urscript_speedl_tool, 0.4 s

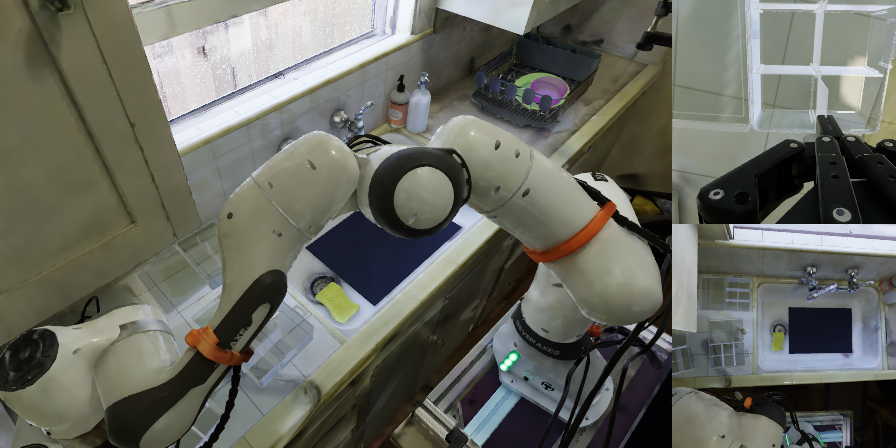R -331 771 214, 0 100 1, 83 1 -55, 1. Camera 868, 0 73 69, 100 0 0

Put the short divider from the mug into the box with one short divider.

speedl(in_tool([0.000, 0.002, 0.011, 0.00, 0.00, 0.00]), a=5)
rq_move(255)
